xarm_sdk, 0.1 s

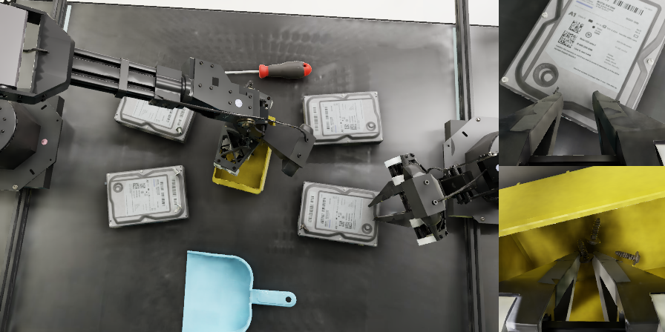R -23 -17 20, 1 -5 -100, 93 -36 2, 8. L 94 240 44, 27 -65 -71, -92 -39 0, 20. Camera 175 22 774, -20 -3 -98, -7 100 -1
right.set_servo_cartesian([-23.3, -16.7, 20.0, 178.6, 2.7, 68.5])
right.set_gripper_position(104)
left.set_servo_cartesian([93.7, 240.4, 43.6, -179.9, -44.7, -67.3])
left.set_gripper_position(248)

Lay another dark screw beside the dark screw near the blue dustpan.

right.set_servo_cartesian([-14.4, 1.9, 74.4, 179.5, -1.0, 68.6])
right.set_gripper_position(0)
left.set_servo_cartesian([92.9, 242.2, 42.0, -179.9, -43.9, -67.4])
left.set_gripper_position(250)
